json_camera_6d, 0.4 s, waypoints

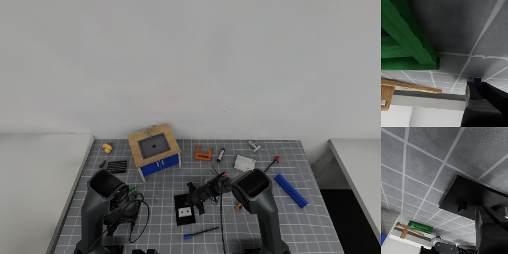R -17 353 929, -58 53 62, 39 84 -37, 0. L -377 412 883, -72 43 54, 1 79 -62, 10. Camera 965, 0 -63 -78
{"right": {"position": [-0.017, 0.353, 0.929], "rotation": [0.720, -0.023, 0.694, 0.385, 0.845, -0.371], "gripper": 0.000}, "left": {"position": [-0.377, 0.412, 0.883], "rotation": [0.696, 0.436, 0.570, 0.010, 0.788, -0.615], "gripper": 0.010}}

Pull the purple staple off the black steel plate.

{"right": {"position": [-0.015, 0.339, 0.915], "rotation": [0.733, -0.034, 0.679, 0.390, 0.839, -0.380], "gripper": 0.000}, "left": {"position": [-0.363, 0.407, 0.874], "rotation": [0.703, 0.438, 0.560, 0.010, 0.782, -0.623], "gripper": 0.022}}
